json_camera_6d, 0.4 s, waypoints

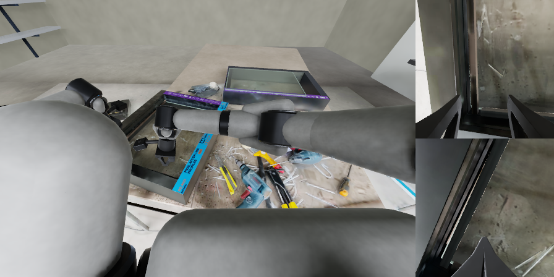R -169 101 585, -21 80 56, -12 -59 80, 0. L -401 -21 627, -12 47 88, 91 39 -9, 44. Base. Camera 588, 0 -70 -71
{"right": {"position": [-0.169, 0.101, 0.585], "rotation": [-0.970, -0.102, -0.221, -0.121, -0.587, 0.801], "gripper": 0.000}, "left": {"position": [-0.401, -0.021, 0.627], "rotation": [0.387, -0.790, 0.475, 0.915, 0.394, -0.089], "gripper": 0.044}, "base": [0.000, 0.000, 0.000]}

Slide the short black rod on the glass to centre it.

{"right": {"position": [-0.178, 0.108, 0.586], "rotation": [-0.958, -0.251, -0.141, 0.028, -0.569, 0.822], "gripper": 0.000}, "left": {"position": [-0.400, -0.021, 0.627], "rotation": [0.387, -0.790, 0.475, 0.916, 0.390, -0.098], "gripper": 0.045}, "base": [0.000, 0.000, 0.000]}
